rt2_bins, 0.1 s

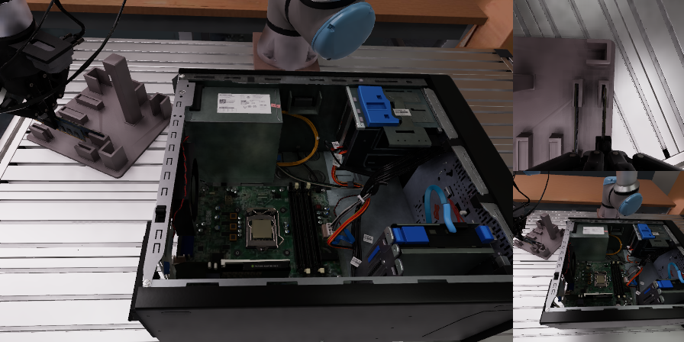R 305 -445 78, -4 -8 -100, 90 -44 0, 3. Camera 742 -130 493, -61 6 -79, 4 100 5

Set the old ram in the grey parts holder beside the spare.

0 128 128 124 126 129 128 254
